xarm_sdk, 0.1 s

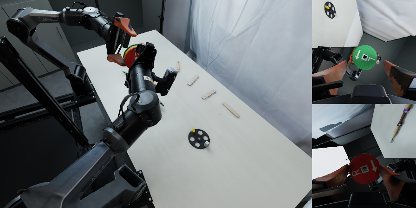R 185 -54 388, 38 91 -15, -43 3 -90, 82. L 178 7 395, 17 -98 -12, 40 -4 92, 98. Camera 14 -423 688, 33 51 -79, 84 -54 1
right.set_servo_cartesian([185.2, -54.1, 388.3, -99.2, 23.7, -26.3])
right.set_gripper_position(694)
left.set_servo_cartesian([178.4, 6.6, 395.1, 97.3, 22.6, 12.7])
left.set_gripper_position(833)

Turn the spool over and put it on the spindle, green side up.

right.set_servo_cartesian([184.8, -52.9, 391.3, -98.5, 24.2, -26.0])
right.set_gripper_position(346)
left.set_servo_cartesian([181.6, 4.6, 393.7, 97.3, 23.1, 12.7])
left.set_gripper_position(845)
